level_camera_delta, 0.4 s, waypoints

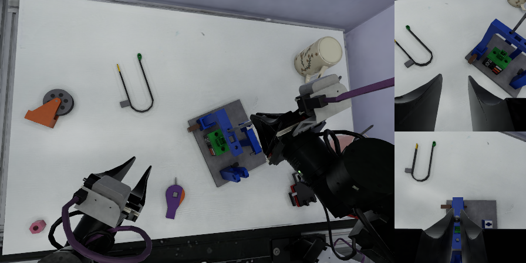R 205 378 75, -36 52 78, 91 0 41, 7. L -4 451 -11, 47 20 86, 88 -19 -43, 32. Camera 700, 23 97 12, 97 -23 0

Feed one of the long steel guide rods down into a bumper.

R500503499502500501493 L500500500500500500501
